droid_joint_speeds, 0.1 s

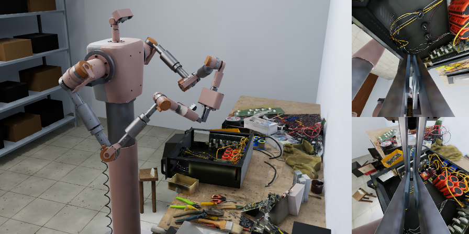R joints 127 -85 -114 -105 40 80 -13, 470 -28 237, 50 66 -56, 80 -60 1, 5. L joints -146 -107 134 -66 -52 107 -115, 487 -4 235, -23 -30 -93, 80 -60 0, 5. Camera 941 -1678 879, -32 88 -34, 94 34 0

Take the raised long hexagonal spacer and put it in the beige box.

[0.00, 0.00, 0.00, 0.00, 0.00, 0.00, 0.00, 0.98, 0.00, 0.00, 0.00, 0.00, 0.00, 0.00, 0.00, 0.51]
